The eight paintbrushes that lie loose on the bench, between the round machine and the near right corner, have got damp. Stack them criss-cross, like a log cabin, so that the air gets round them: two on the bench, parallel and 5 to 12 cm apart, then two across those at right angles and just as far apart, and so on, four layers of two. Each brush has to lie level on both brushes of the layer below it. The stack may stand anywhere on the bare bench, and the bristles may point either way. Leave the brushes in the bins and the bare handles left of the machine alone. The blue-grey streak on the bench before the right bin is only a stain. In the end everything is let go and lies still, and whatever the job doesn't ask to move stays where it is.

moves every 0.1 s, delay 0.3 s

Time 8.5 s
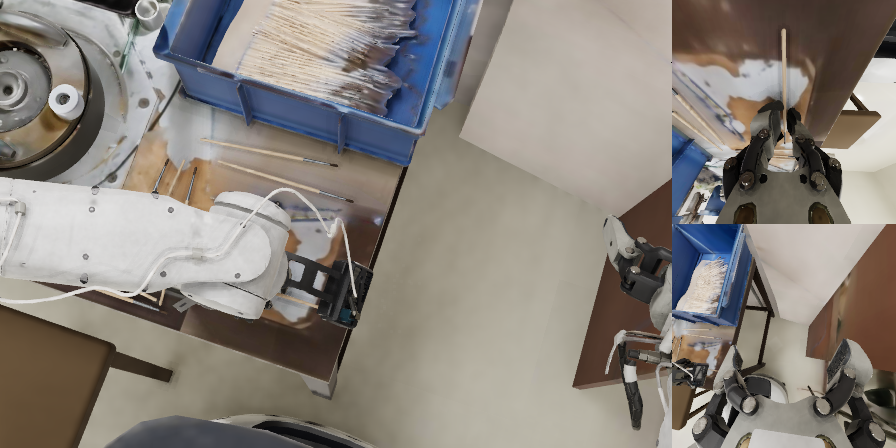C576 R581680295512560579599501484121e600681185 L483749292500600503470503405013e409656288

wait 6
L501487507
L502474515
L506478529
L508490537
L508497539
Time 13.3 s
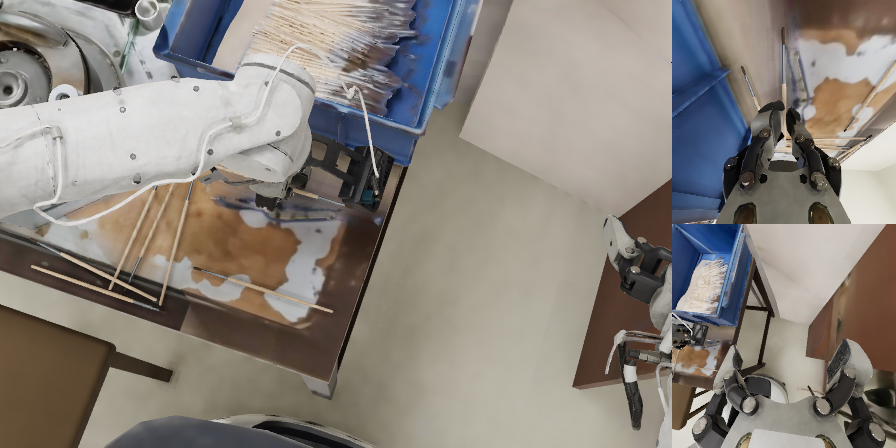C576 R581680295512560579599501484121e600681185 L488743322500600503470503405003e419651292

hold
L500498487
L499498474
L500499478
L499503481
L497505481
L497506479
L498504487
L499507493
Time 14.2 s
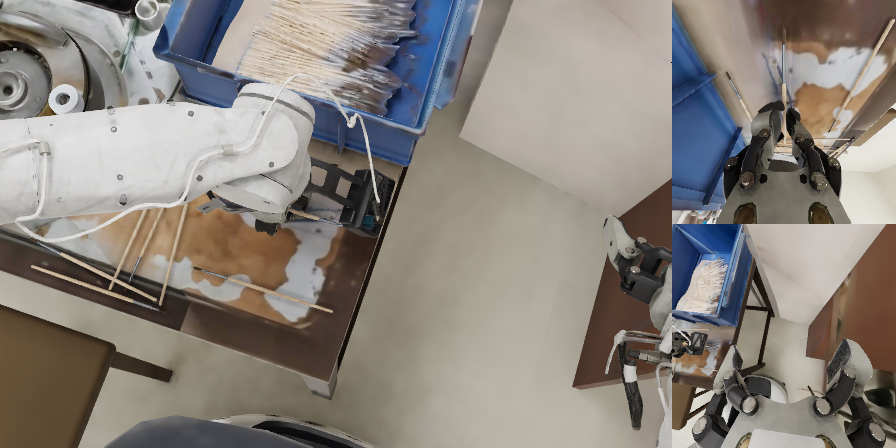C576 R581680295512560579599501484121e600681185 L488743313501600504471504405003e417652292

L498510496
L499511495
L499509496e504498501
L500507497e504497502
L499505499
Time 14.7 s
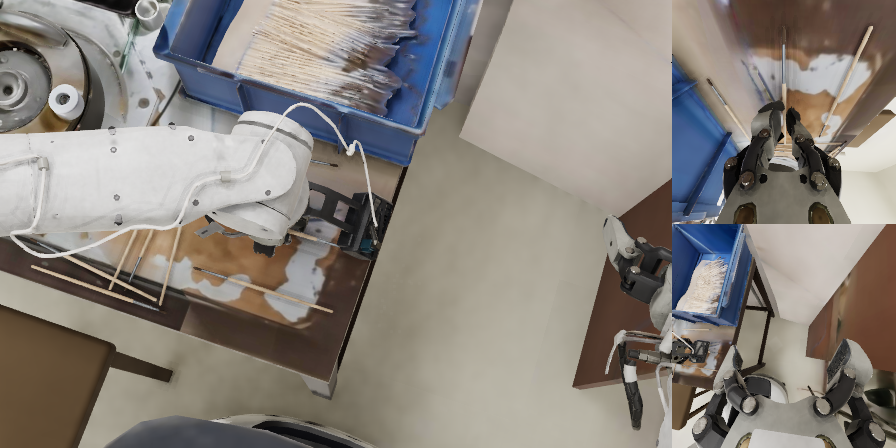C576 R581680295512560579599501484121e600681185 L488746309501600504470504405003e416653291

L500506500
L499507500
L499506499
L499504498500501501514
L500503498500501500514
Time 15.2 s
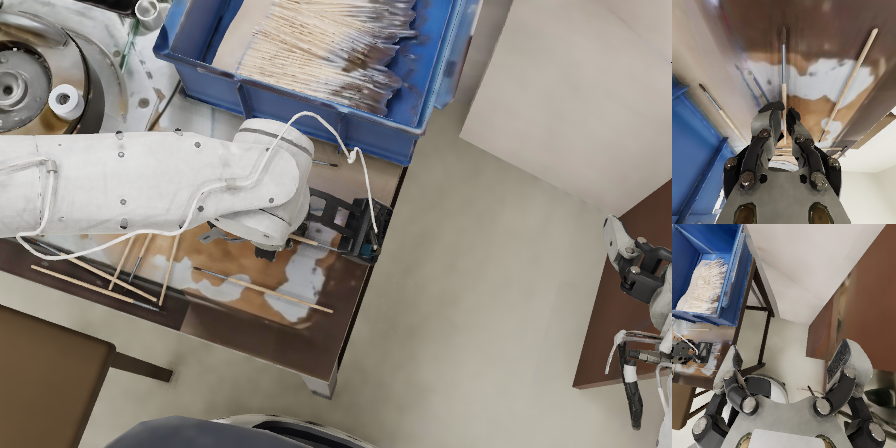C576 R581680295512560579599501484121e600681185 L488748309501600504470504405003e417653291

L500502499499501500511
L499502499
hold
hold
hold
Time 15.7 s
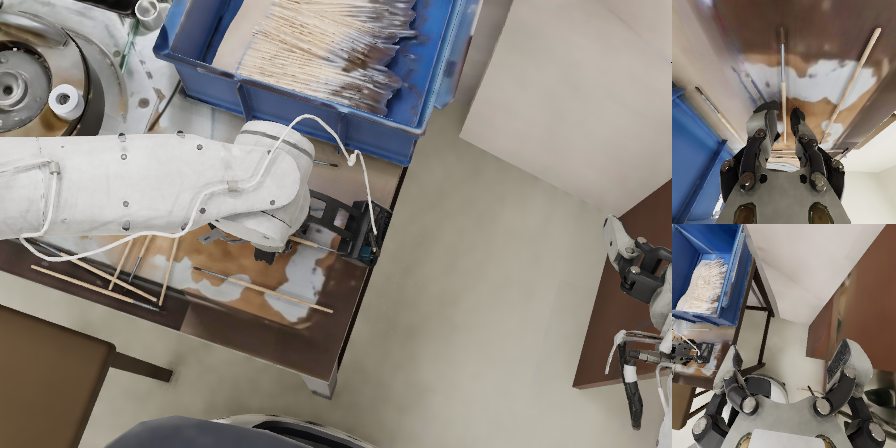C576 R581680295512560579599501484121e600681185 L488749308500600503469503405015e416653291

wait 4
L493487498
L485474496500501500500
L475479497501502499500
L469490497
L464498494500502500500
L464499493499503500500
